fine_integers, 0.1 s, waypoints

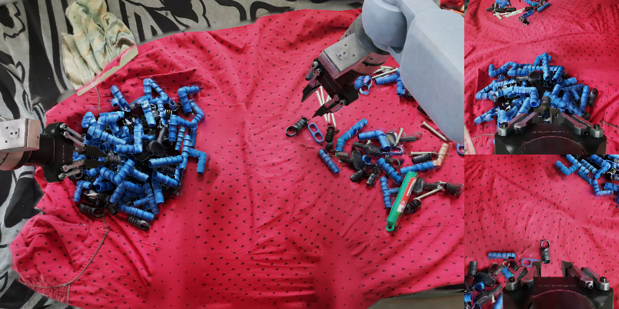R 643 -116 67, -3 30 -95, 84 53 14, 31. L 553 241 92, 15 -56 -82, -98 4 -20, 11. Camera 179 44 1107, 34 -2 -94, -5 -100 0
64325,-11645,6729,-14045,-25944,-3728,3136,55290,24083,9164,18507,-20453,7787,1073

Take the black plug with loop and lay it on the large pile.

64689,-12653,5683,-13559,-26092,-3245,3162,55370,24037,9150,18490,-20455,7800,0
